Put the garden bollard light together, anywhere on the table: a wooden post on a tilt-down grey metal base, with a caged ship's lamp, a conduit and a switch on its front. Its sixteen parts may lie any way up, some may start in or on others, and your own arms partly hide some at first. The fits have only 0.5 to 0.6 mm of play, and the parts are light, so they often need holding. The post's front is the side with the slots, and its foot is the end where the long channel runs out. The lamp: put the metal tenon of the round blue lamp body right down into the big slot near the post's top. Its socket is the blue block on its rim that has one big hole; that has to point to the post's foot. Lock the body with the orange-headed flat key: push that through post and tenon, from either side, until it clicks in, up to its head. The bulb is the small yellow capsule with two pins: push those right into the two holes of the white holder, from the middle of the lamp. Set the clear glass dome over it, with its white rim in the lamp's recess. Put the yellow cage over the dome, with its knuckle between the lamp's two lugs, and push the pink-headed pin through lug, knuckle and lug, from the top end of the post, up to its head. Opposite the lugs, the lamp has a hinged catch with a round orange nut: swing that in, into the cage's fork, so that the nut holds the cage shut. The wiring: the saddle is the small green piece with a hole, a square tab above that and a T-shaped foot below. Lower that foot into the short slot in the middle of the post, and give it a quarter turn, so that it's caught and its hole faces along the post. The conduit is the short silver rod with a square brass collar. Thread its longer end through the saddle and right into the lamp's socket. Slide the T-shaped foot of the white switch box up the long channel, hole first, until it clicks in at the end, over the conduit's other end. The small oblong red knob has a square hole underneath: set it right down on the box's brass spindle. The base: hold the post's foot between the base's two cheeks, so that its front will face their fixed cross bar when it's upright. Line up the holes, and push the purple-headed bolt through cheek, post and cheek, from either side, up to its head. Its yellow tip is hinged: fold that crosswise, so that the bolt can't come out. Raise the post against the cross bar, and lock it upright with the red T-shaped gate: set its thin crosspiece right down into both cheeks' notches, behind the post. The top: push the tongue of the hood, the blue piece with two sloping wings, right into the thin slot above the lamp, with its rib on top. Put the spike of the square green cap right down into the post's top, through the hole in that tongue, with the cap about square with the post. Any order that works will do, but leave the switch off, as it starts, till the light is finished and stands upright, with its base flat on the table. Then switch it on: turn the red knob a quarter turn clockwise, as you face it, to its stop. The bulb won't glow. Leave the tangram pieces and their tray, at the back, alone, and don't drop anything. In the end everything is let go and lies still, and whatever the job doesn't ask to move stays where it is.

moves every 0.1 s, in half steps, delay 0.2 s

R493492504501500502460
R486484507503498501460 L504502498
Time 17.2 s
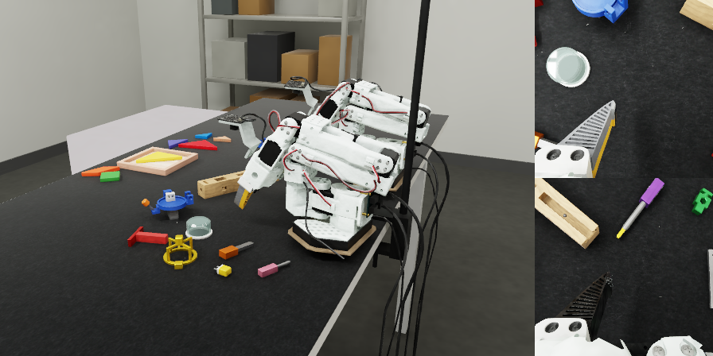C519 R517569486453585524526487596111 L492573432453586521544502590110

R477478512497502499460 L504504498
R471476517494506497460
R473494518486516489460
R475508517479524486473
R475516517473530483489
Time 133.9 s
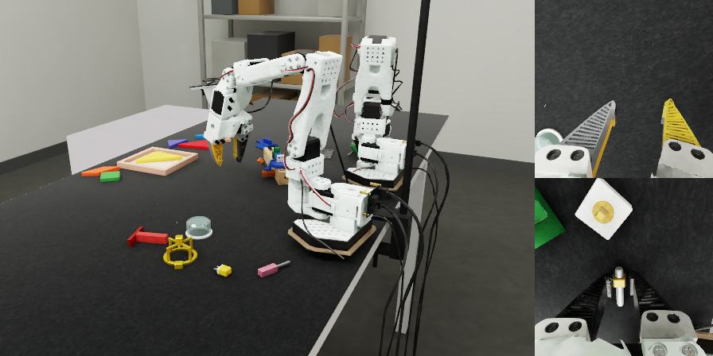C519 R556579494498600497583500444010 L483564455479596519570501572035

R433474566504458498491 L523504535508430480500
R412480557500450500491 L524506533507426478500
R403482548503452501491 L524508533506426481500
R395482532503456501491 L526508532503426480500
R390482519503458501491 L526508529502424483500
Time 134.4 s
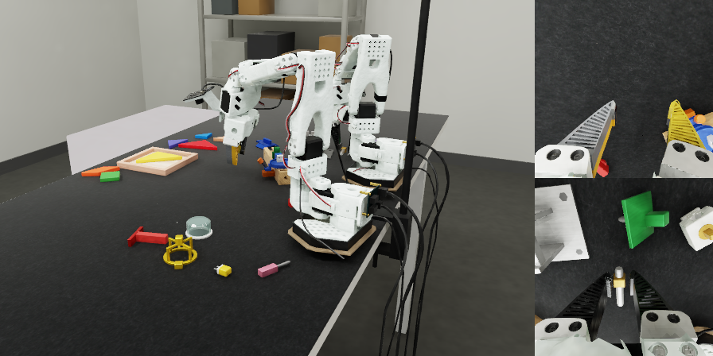C519 R541573505499600496596500471010 L488565463486597517515485598038

R389484499503458501491 L529508525501424484500
R388484488503460501491 L531510525499424485500
R401488475503466501491 L532510522498424488500
R413492466504470503491 L534510518496424488500
R449504470504482503491 L538510516495424491500
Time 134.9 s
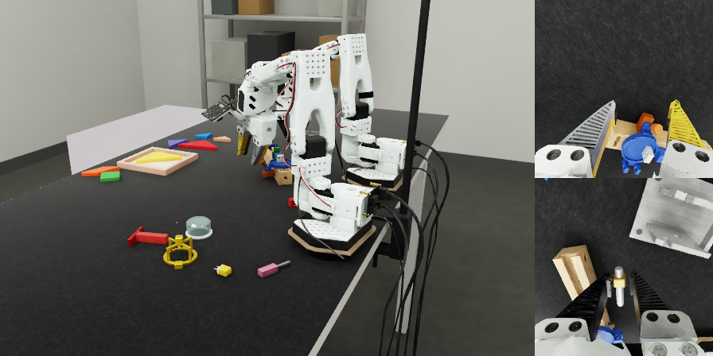C519 R515570507501600497600500507010 L494568470493599512441486580038

R478516475505494504491 L539510514495424491500
R494512485 L540510511495422494500
R495500491 L543512509494422497500
R494494497 L541516506492432497500
R494494497 L539518505493440499500
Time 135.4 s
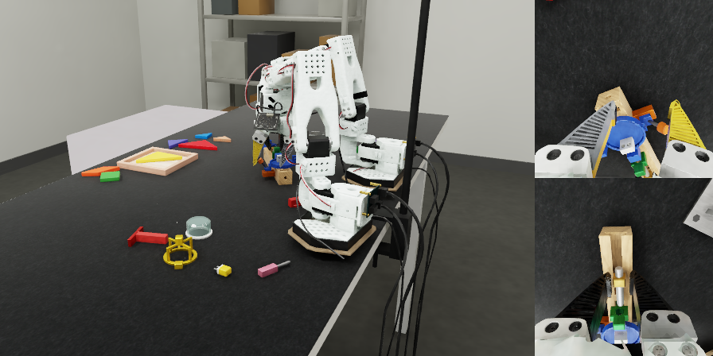C519 R507573502501600497599500517010 L503571473497600505401497516038

R494494497 L522530502497468499500
R493494499 L508538503
R496496497 L496528500
R497498499 L488514506507500501500
L488506508509500500479
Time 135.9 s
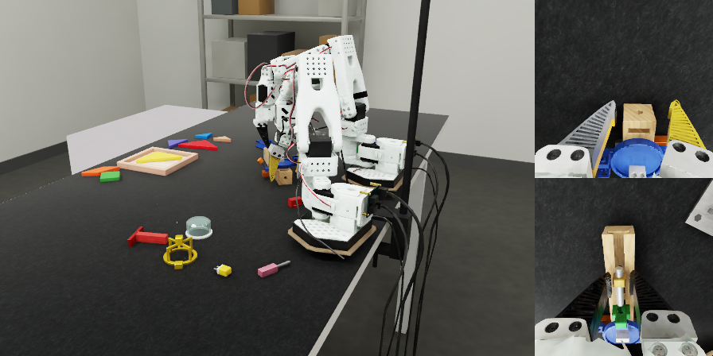C519 R506572502500600498598500517010 L509578472499600495402499482038

L489506506507500501479
L501506506505502502486
L510508506503502501493
L508506507504502500493
L503506505504502500493
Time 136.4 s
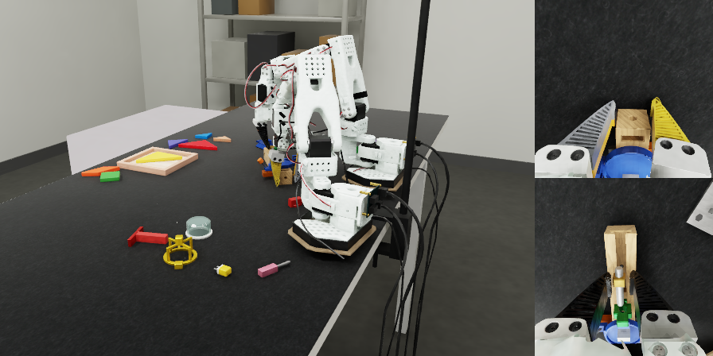C519 R506572502500600498598501517010 L508579471500600495402499481025

L504506507
L504506507
L503506505
L504506507
L503506505
L503506505
R505500502499498498491 L503506505
R508500503 L503506505
R505500497 L501506506
R501498493 L503506505
R500498496 L503506505
L503506505
R501500497 L503506505
R500500496 L503506505
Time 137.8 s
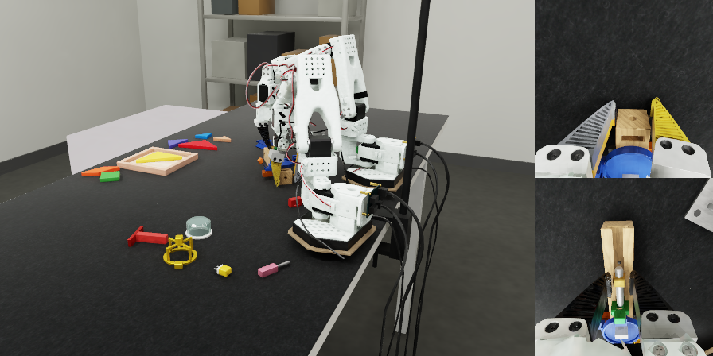C519 R507572501500600498598500518010 L508579471500600495402499481025

R500498496 L503506505
R500498496 L503506505
R502500490 L503506505
R502500486 L503506505
R502500490 L503504505
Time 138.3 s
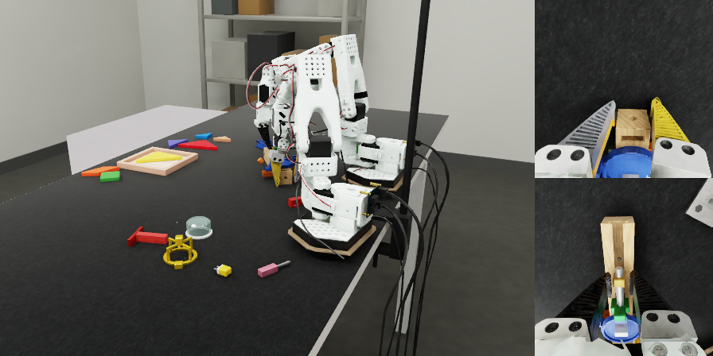C519 R507572500500600498598500518010 L508579471499600496402499481025

R503500492 L503506505504502500504
R505500488499500498491 L503506505504500500490
R506502486498500496491 L502506504
R505502488 L503504505503502501504
R505500488 L503504505
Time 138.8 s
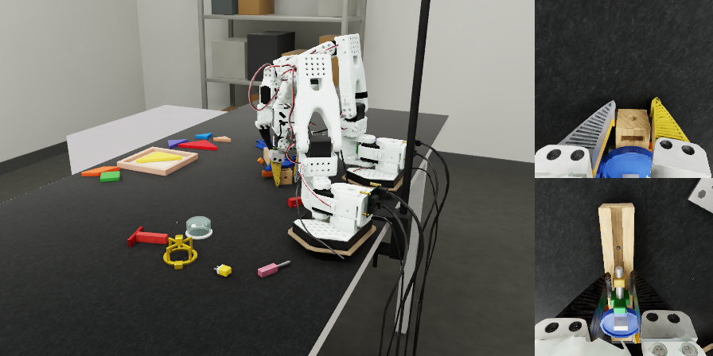C519 R507572497501600497598500518010 L508579471499600496402499481025

R504500487 L503506505503502501490
R503502489 L501506506
R504502491498498496491 L501504506503502501504
R505504493497498495491 L502504504
R503504494497498495491 L503504505
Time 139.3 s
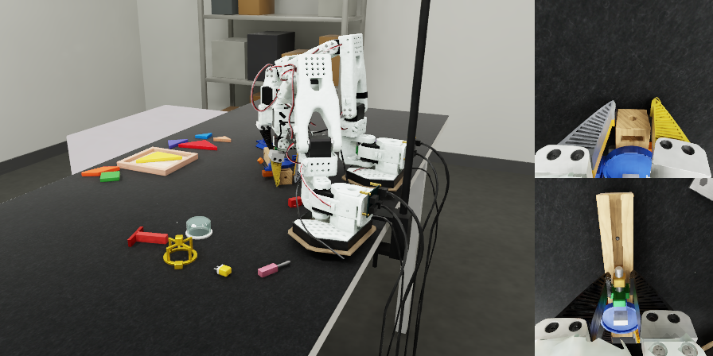C519 R508572495500600498599501517010 L508579471499600496402499481025

R503502494 L503506505503502501490
R502502495 L502506504503502501504
R502502495 L503504505
R502502495 L503506505503502501490
R502502495 L503506505
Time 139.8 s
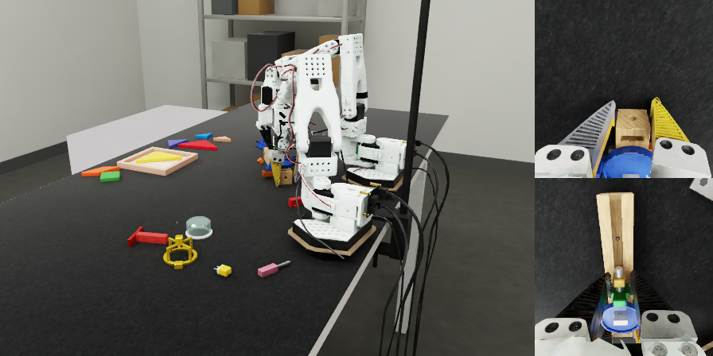C519 R508572495500600498599501517010 L508579471499600496402499481025

R500502496 L503504505503502501504
L503504505
R496498502501500502514 L503504505503502501490
R494496505502500504508 L502506504503502501504
R492496506502502504505 L501504506
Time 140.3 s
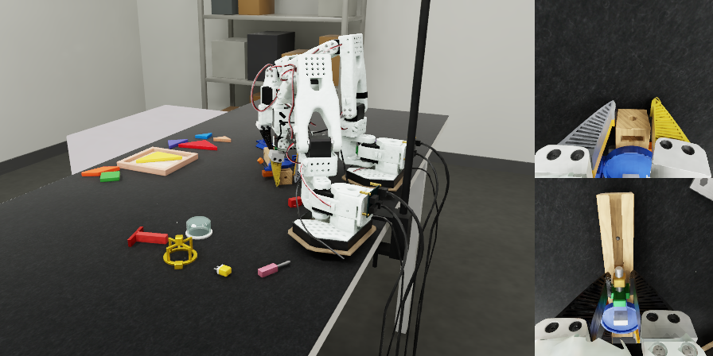C519 R508572495500600498598501517011 L508579471499600496402499481025

R497498508 L503506505503502501490
R499498507500504500500 L503506505
R499498507 L503504505503500501504
R499498507 L503504505
R499498507 L503506505
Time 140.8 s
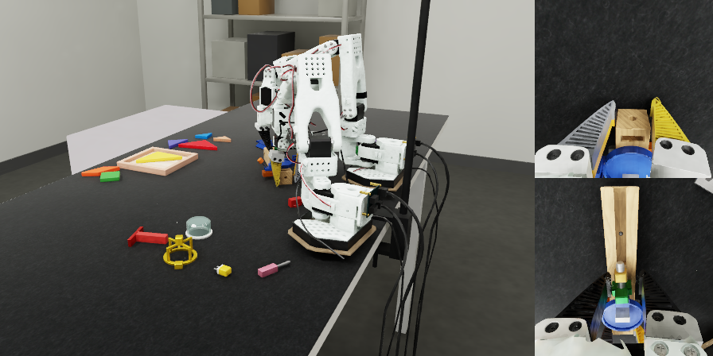C519 R507572494501600497598499519018 L508579471499600496402499481025

R499498507 L501504506
R499498507 L503504505503502501490
R499498507 L503506505
R499498507 L503506505503502501504
L503504505
L502504504503502501490
